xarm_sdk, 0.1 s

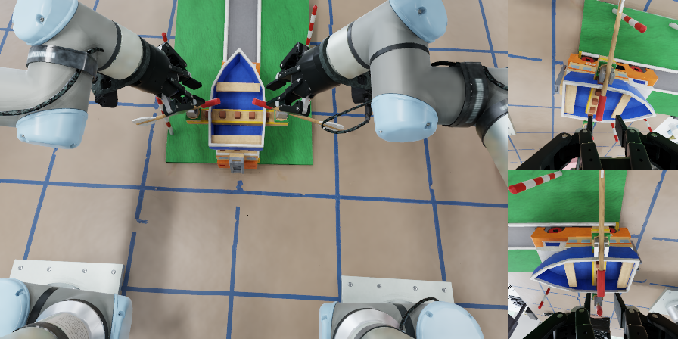R 419 -69 276, 11 58 -81, -99 -2 -15, 33. L 412 81 278, 23 -49 -84, 96 24 12, 34. Camera -4 -44 900, 39 1 -92, 5 -100 1
right.set_servo_cartesian([418.6, -68.9, 275.7, -169.7, 34.5, -83.1])
right.set_gripper_position(325)
left.set_servo_cartesian([411.6, 80.7, 277.9, 171.6, 31.6, 99.3])
left.set_gripper_position(328)

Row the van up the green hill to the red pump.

right.set_servo_cartesian([418.6, -68.8, 275.7, -169.7, 34.5, -83.0])
right.set_gripper_position(330)
left.set_servo_cartesian([413.2, 78.6, 277.7, 169.7, 33.9, 86.1])
left.set_gripper_position(332)
